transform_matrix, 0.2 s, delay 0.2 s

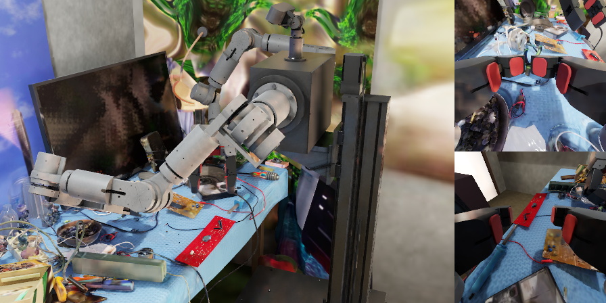R 266 19 108, -33 82 -47, 93 37 0, 106. L 490 215 70, -1 -86 -51, -100 2 0, 2. Camera -420 1593 866, 35 -87 -34, -93 -37 0
right matrix: -0.179 0.928 -0.328 0.266 0.434 0.374 0.820 0.019 0.883 0.005 -0.469 0.108; gripper: 0.106
left matrix: -0.010 -1.000 -0.014 0.490 -0.507 0.017 -0.862 0.215 0.862 -0.002 -0.507 0.070; gripper: 0.002

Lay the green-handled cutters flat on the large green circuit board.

right matrix: -0.181 0.927 -0.329 0.266 0.434 0.375 0.819 0.019 0.883 0.005 -0.470 0.108
left matrix: -0.022 -0.999 -0.037 0.469 -0.506 0.043 -0.861 0.220 0.862 0.000 -0.507 0.072; gripper: 0.000
